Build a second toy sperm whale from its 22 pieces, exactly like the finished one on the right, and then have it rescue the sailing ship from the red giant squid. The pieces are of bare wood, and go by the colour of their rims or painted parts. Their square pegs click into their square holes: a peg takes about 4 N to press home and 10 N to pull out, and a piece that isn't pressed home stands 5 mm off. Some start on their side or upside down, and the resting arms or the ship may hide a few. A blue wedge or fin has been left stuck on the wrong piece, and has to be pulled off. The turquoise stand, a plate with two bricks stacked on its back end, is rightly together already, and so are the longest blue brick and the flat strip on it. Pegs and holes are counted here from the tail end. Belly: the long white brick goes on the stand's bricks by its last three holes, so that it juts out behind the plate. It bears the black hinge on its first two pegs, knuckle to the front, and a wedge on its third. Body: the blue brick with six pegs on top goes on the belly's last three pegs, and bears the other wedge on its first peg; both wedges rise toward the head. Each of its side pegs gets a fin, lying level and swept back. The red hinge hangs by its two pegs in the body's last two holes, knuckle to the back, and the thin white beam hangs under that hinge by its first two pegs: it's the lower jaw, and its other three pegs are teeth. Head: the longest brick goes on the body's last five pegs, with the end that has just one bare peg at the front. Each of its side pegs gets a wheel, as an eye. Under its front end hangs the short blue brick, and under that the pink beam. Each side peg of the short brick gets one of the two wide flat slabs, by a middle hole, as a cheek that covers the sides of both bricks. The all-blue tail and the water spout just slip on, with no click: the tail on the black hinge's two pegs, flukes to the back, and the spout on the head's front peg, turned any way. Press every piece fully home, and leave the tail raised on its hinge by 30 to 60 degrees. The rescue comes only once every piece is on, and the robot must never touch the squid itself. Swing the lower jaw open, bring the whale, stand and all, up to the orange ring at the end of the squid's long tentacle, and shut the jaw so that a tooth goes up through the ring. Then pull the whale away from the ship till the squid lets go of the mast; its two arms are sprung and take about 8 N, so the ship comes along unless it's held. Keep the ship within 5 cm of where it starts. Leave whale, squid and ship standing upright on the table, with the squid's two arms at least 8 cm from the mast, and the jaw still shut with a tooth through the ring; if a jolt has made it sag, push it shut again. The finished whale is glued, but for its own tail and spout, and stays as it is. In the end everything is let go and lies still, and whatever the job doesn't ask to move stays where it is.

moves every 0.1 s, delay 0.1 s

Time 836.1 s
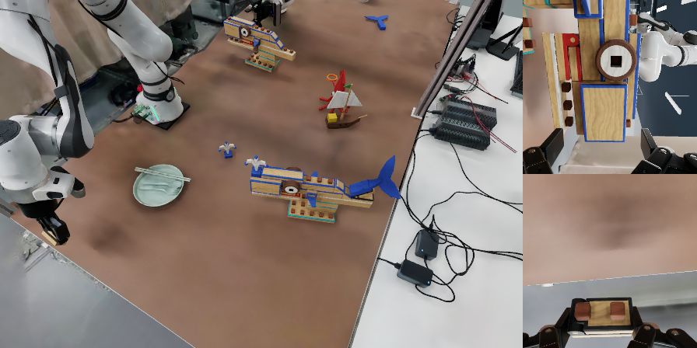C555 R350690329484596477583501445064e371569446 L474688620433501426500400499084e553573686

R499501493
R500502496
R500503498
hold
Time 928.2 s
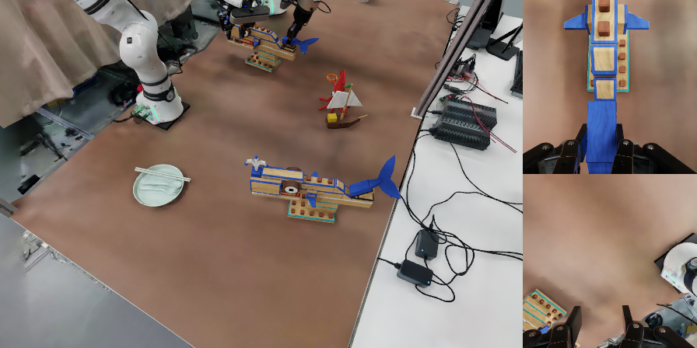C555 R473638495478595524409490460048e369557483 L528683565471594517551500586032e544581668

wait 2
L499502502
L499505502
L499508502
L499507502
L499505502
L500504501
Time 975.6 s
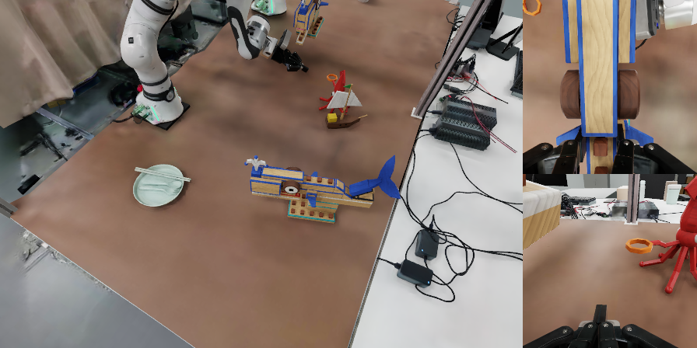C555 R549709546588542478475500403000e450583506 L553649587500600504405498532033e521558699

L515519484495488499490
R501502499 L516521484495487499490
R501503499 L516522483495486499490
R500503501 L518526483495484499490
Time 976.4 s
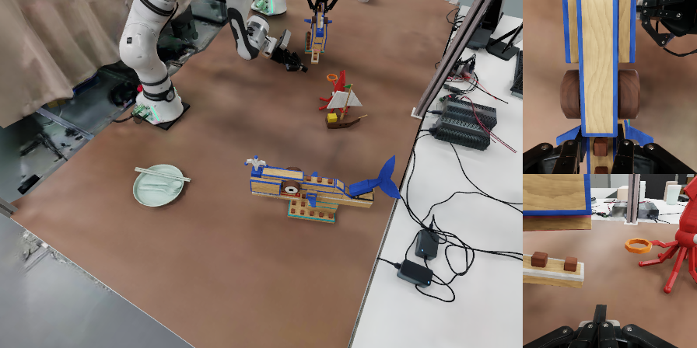C555 R549709546588542478476500403000e451583503 L563670587501600504400501507033e524561690

L514519483495487500490
R501501498 L510514477495489501490
L506507472494492501490
L504502468494494501490
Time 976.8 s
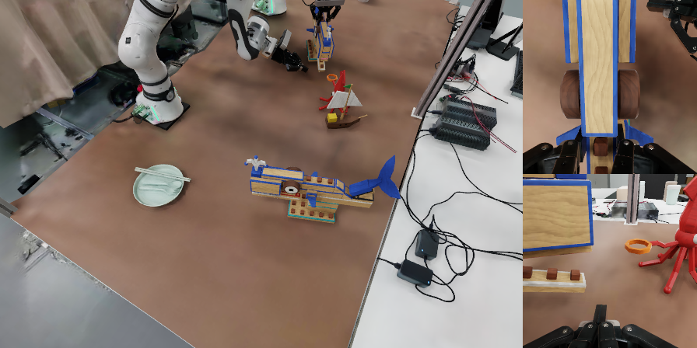C555 R549709545588542477475500403000e451584502 L567680587501600505400501497033e526564686

R500499502 L504498467494495501490
L504495467495495501490
Re503502494 L504493468495496501490
Re503502493 L504493469495496501490
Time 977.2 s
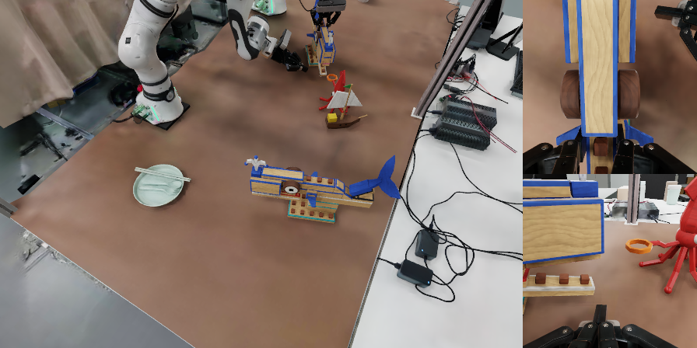C555 R549709546588542478476500403000e452584502 L568684584501600504400501494033e527565682

L504492470495496501490
R500502498 L504494471495496501490
R499502499 L504495472495496501490
L503495474495497501490
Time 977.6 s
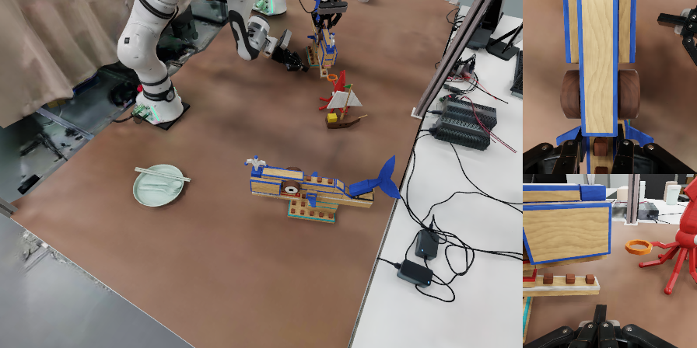C555 R549709545588542477475500403000e452584500 L569684581501600504400501493032e527567680

L502495476495497501490
L502495477496498501490
L502495477496498501490
L502495477496498501490
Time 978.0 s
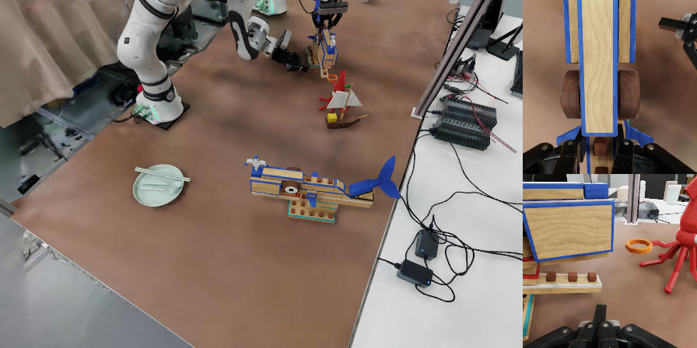C555 R549709546588542478475500403000e452585500 L569684581501600503400501492032e527567679

L502495480496498500490
L502495485497499500490
L501495493
L499495499
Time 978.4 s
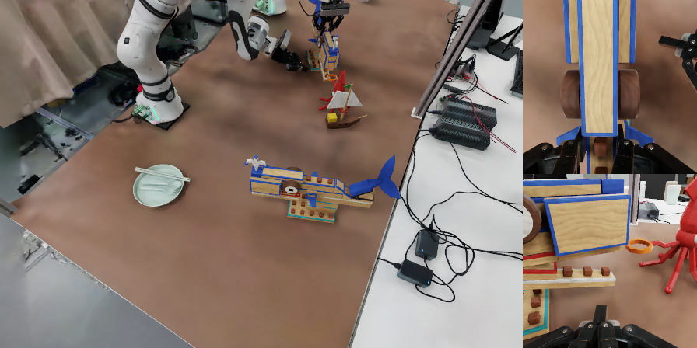C555 R549709546588542477475500403000e452585500 L570684575500600500400500490032e528569677

L498495503
L498496504
L498496504
L498496504
L498492505
L498489505
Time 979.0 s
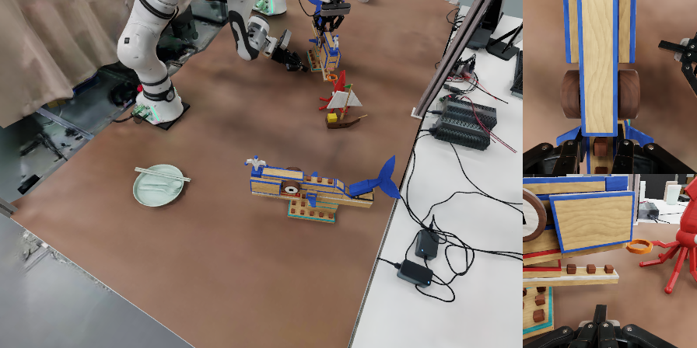C555 R549709546588542477475500403000e452585500 L570683574500600500400500490032e528569677

L498490505
L498492506
L498496506
L498498506
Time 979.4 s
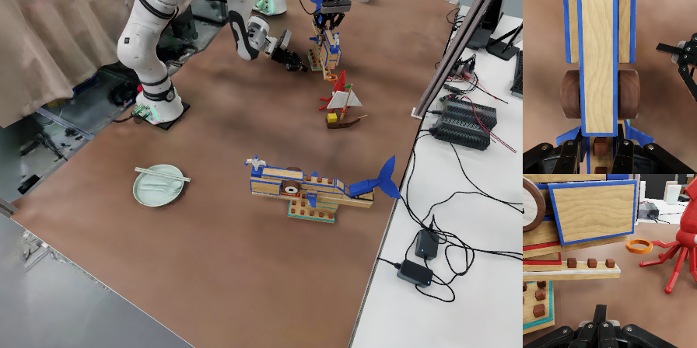C555 R549709546588542477475500403000e452585500 L570681574500600499400500490032e528568678

L498499506
L498499506
L498499505
L499499504
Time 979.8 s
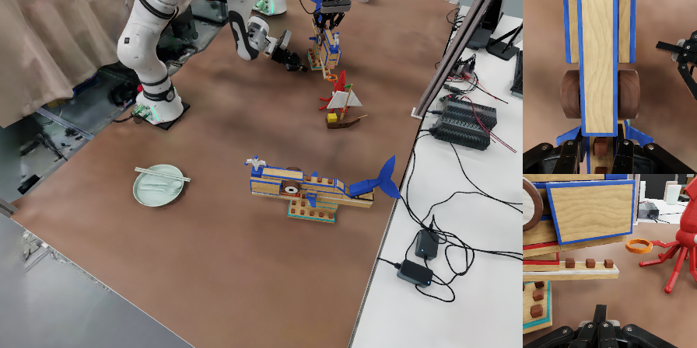C555 R549709546588542477475500403000e452585500 L569681575500600500400500490032e528568678

L499499503
L500500502
L500500502
hold
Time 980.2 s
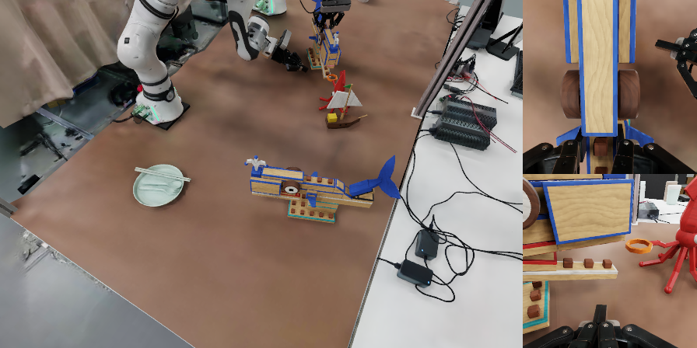C555 R549709546588542477475500403000e452585500 L569681575500600500400500490032e527568678

L501503496
L503505491499500498490
L504504485
L505504479
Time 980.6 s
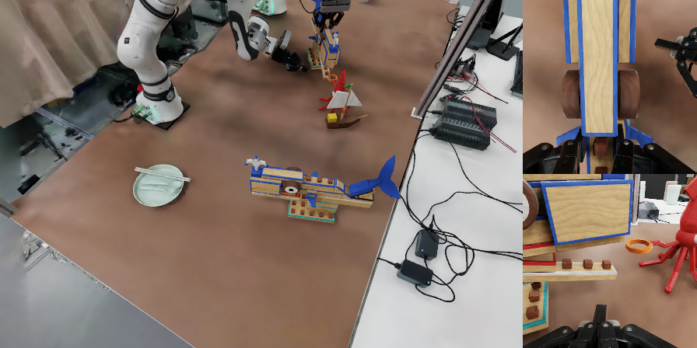C555 R549709546588542477475500403000e452585500 L569681575500600500400500490032e527568678

L506504474
L508505470
L508506472
L508507473
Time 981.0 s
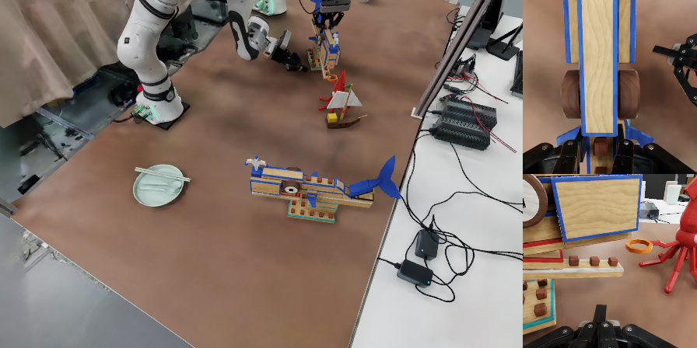C555 R549709546588542477475500403000e452585500 L569680572501600499400501490032e527569677

L507508475
L506507477
L505506479
L505507482
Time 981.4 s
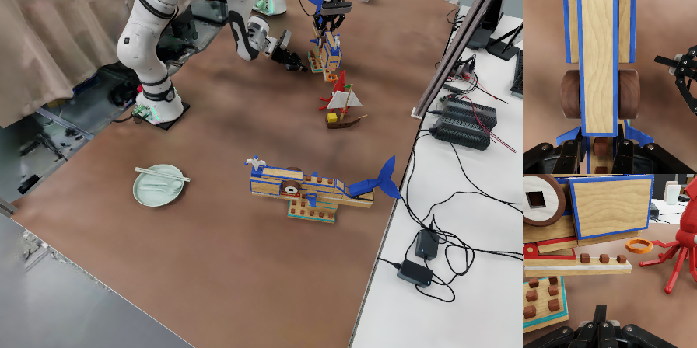C555 R549709546588542477475500403000e452585500 L570680568501600499400501490032e528571674

L505507484
L504508486
L504509487
L504510488
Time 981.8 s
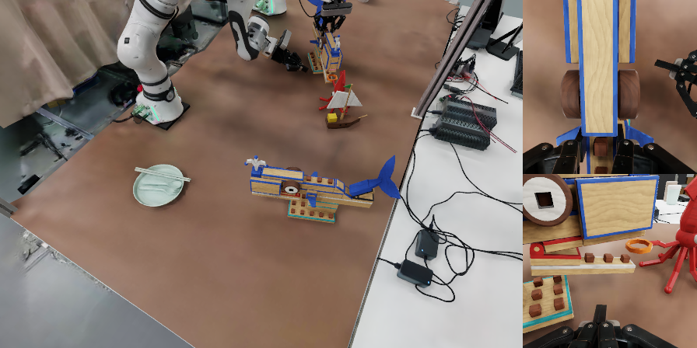C555 R549709546588542477475500403000e452585500 L570681567501600499400501490032e528571673

L504510488
L504511488
L504511487
L504510487
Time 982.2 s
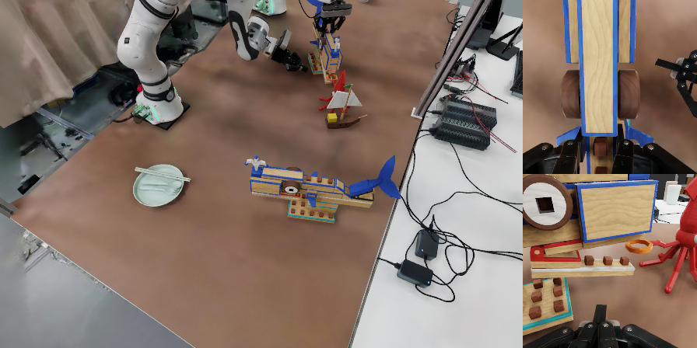C555 R549709546588542477475500403000e452585500 L570682567501600500400501490032e528572673

L504509487
L504508487
L504507486
L504506486
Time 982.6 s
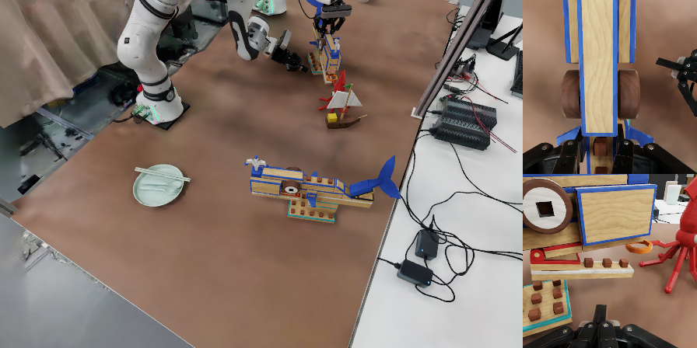C555 R549709545588542477475500403000e452585500 L570683567501600500400501490032e528572672

L504506487
L503505490
L502503495
hold
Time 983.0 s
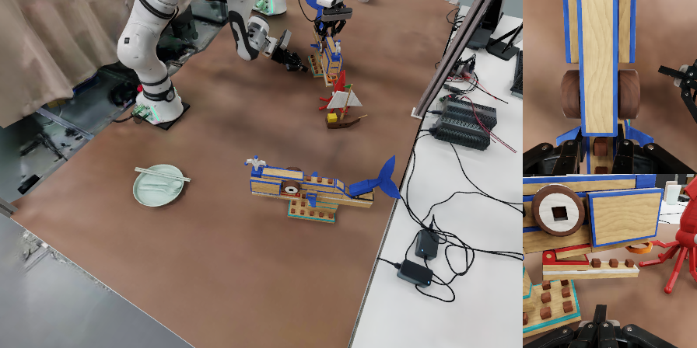C555 R549709545588542477475500403000e452585500 L571684564502600499400502490032e529574670

hold
L500500503
L500500503
L500499503
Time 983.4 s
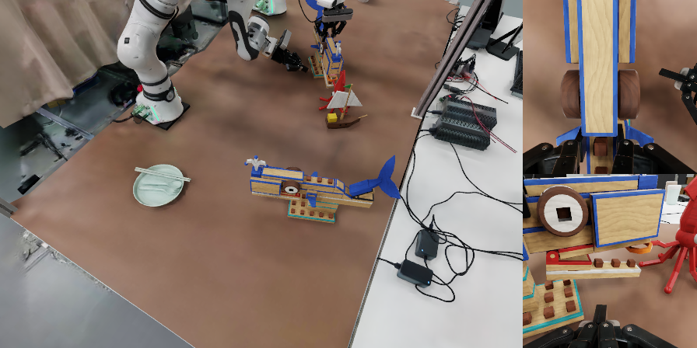C555 R549709545588542477475500403000e452585500 L571684563502600499401502490032e529575669

L499499503
L499499503
R508505499 L499498503
R515511498 L498496504
R522517498 L498496504
R527523499 L498496504
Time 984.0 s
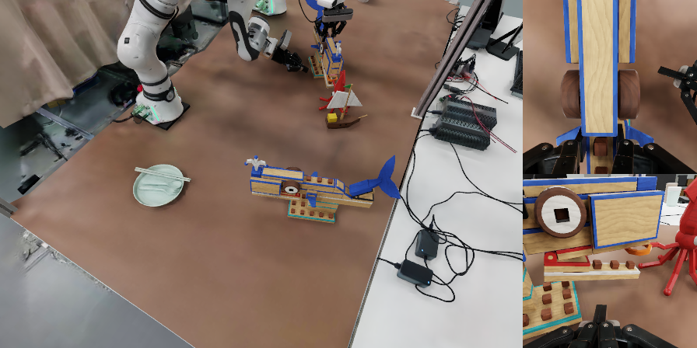C555 R551709544589541477476499403000e453585500 L571684563502600499401502490032e529575669

R530530502 L498496504
R532536504502501502500 L498496504
R533538505502501502500 L498496504
R533537505502501502500 L498497504
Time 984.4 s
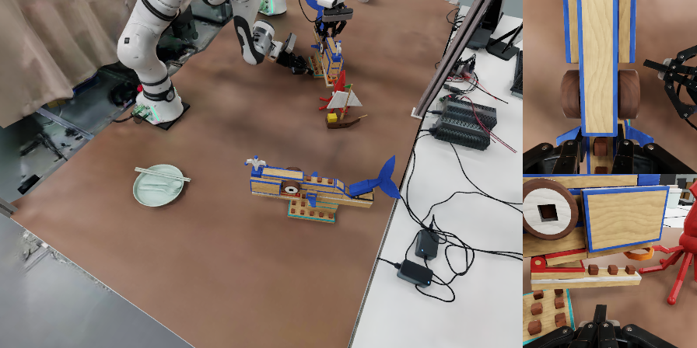C555 R558712542589540477475500403000e456590499 L571684563502600499401502490032e529574670

R530531505 L498498504
R527525505e519531495 L498500503
R525520504e515527495 L499501502
R523518503
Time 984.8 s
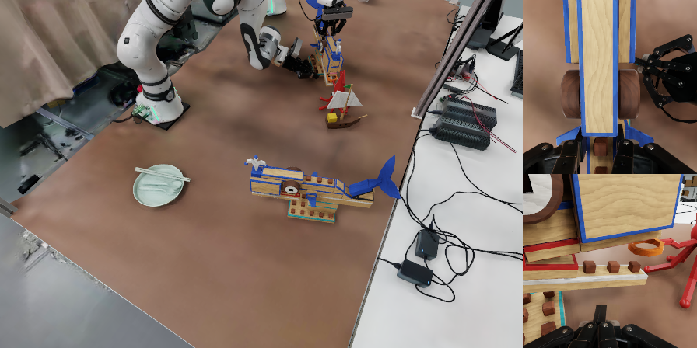C555 R565716542589539477475500403000e460595499 L570683565501600499401501490032e529574670

R522517501500499503500
R522517500500500503500
R522518499500500503500
R522518499501500503500
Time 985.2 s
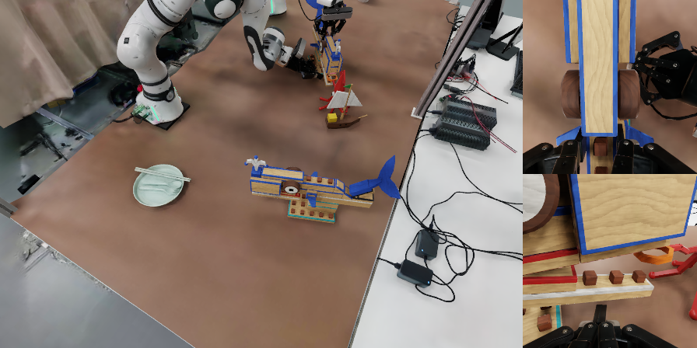C555 R569716541589539477475500403000e461597498 L570683565501600499401501490032e529574671

R518519500501500503500
R514518501501500503500
R510514502500500503500
R508510503500500503500
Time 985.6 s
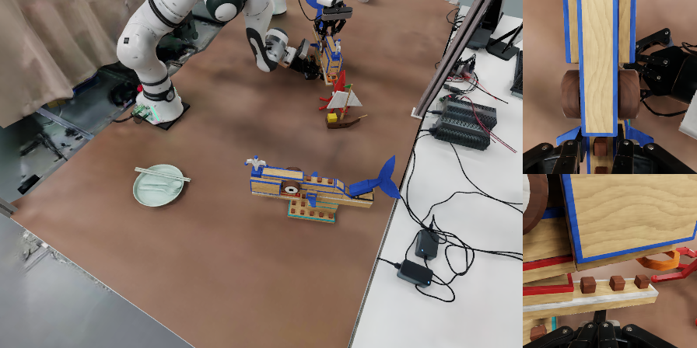C555 R571717541589540477475500403000e462599498 L570683565501600499401501490032e529574671

R507507503
R507504503
R507502503
R506499502
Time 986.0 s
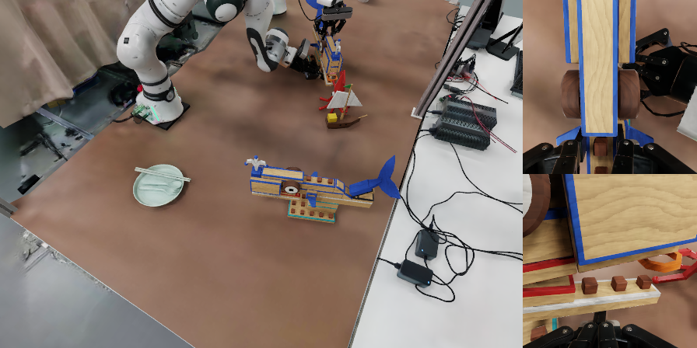C555 R572716541589540477475500403000e462599498 L570683565501600499401501490032e529574671

R505497502
R505495502
R504495502
R503496501501501503500
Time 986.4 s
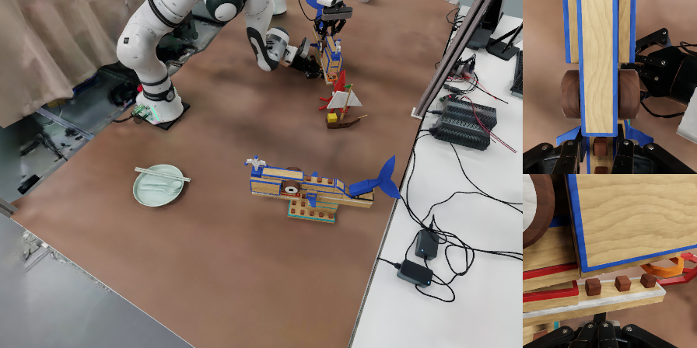C555 R573715541589539478476500403000e462598498 L570683565501600499401501490032e529574671

R502497501501501503500
R502498501501501503500
R501498501501501503500
R501497501500501503500
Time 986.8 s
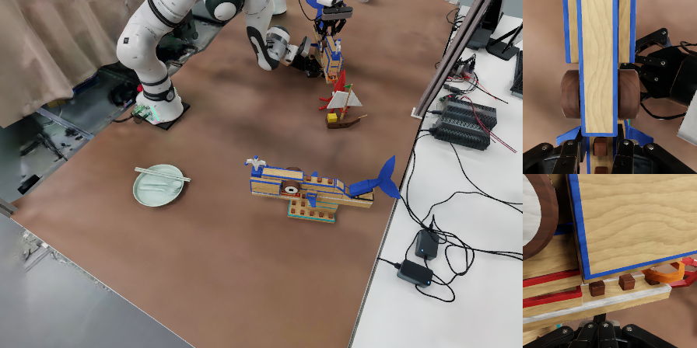C555 R573714541589540478476500403000e462598497 L570683565501600499401501490032e529574671

R501497501500501503500
R501496501500501503500
R501496501501501503500
R501496501501502503500
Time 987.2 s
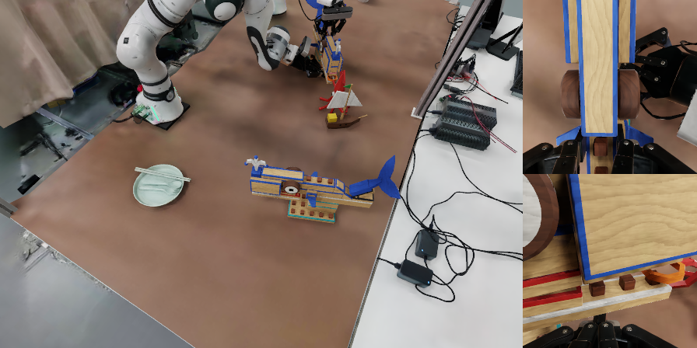C555 R573714541589540478476500403000e462598497 L571683565502600499400501490032e529574671

R501496501
R501496501
R501497501
hold
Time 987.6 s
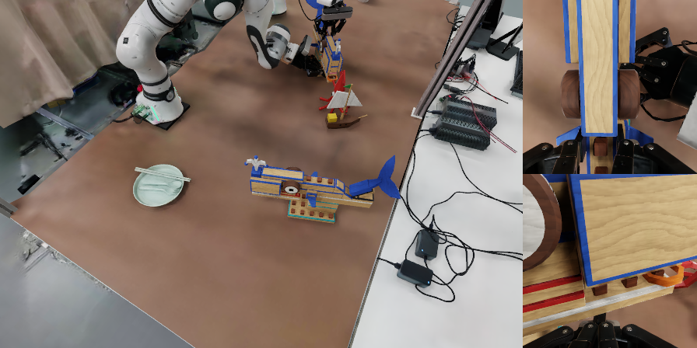C555 R573713541588542477475500403000e461597496 L570683565502600499400501490032e529574670

hold
R502501501
R502501501
R502501501
